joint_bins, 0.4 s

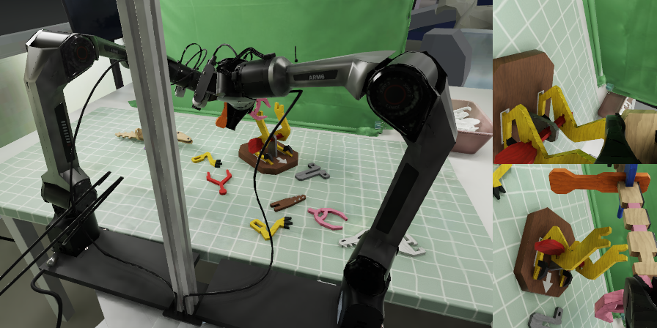R joints 72 86 -67 -64 57 16, 275 1 261, 85 17 -50, 52 -20 83, 11. L joints -8 97 -70 -67 30 -19, 462 129 203, 66 -54 -52, 49 -21 84, 24. Camera -390 -207 531, 81 25 -54, 29 -96 0

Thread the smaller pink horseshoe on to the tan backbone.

129 129 127 127 130 128 0 128 128 128 128 128 128 0
